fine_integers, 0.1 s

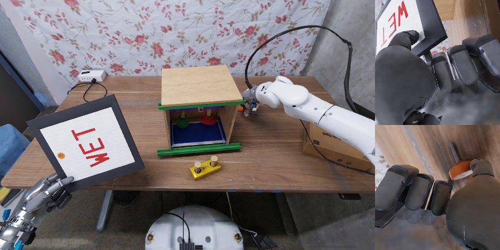R 652 -259 29, 9 -49 -87, -98 -19 0, 39, tips -60 -140 229, -60 -192 232, -20 -142 134, -1 -145 130, 17 -145 120. L 283 377 129, 28 -95 16, 84 16 -51, 1, tips -68 161 210, -70 171 212, -35 150 115, -16 152 116, 7 157 113. Camera 42 28 609, 68 1 -74, 0 -100 -1
65235,-25876,2850,21239,-17602,5654,3865,-6037,-14041,22939,-5988,-19199,23191,-2048,-14154,13356,-92,-14513,13020,1726,-14549,11953,28284,37662,12939,5753,14831,-14846,95,-6779,16125,21023,-6980,17104,21176,-3535,14956,11506,-1565,15153,11570,740,15706,11306

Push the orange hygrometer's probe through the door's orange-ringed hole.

65241,-25886,2853,21230,-17602,5648,0,-6037,-14039,22939,-5988,-19198,23191,-2048,-14155,13356,-93,-14513,13019,1725,-14550,11953,29564,38354,14662,7827,14796,-14092,0,-6794,16099,21037,-6984,17119,21181,-3536,14959,11502,-1565,15153,11570,740,15707,11305
